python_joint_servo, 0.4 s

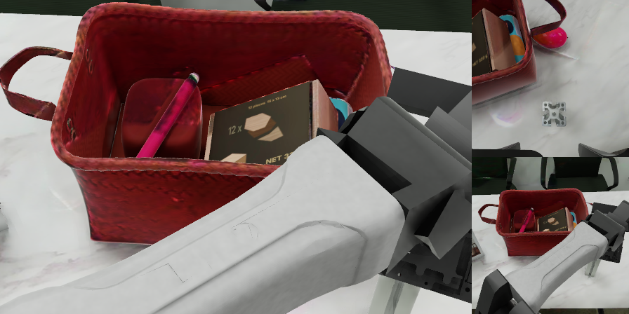R joints -69 75 72 -57 -18 -28, 136 -256 186, 46 -33 -82, -59 -81 0, 72. Camera -135 -39 711, 62 -17 -76, -26 -97 0
arm.servo_j([-1.199, 1.310, 1.260, -0.990, -0.316, -0.484])
arm.gripper.move(0.072)

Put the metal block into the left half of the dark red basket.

arm.servo_j([-1.171, 1.389, 1.215, -0.822, -0.296, -0.440])
arm.gripper.move(0.063)
